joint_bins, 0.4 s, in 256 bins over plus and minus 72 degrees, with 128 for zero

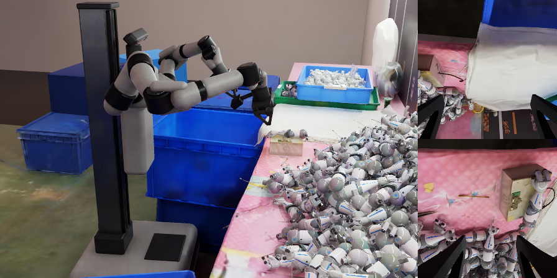R joints -56 55 -29 -99 -19 -59 -74, 495 -156 174, 29 30 -91, 5 94 32, 51. L joints 32 101 94 -141 11 -45 -80, 358 175 177, 56 1 -83, 0 100 1, 89. Camera 449 -1690 651, -10 93 -34, 99 11 0

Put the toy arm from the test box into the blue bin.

133 144 132 123 130 121 137 148 128 128 128 128 128 128 128 252
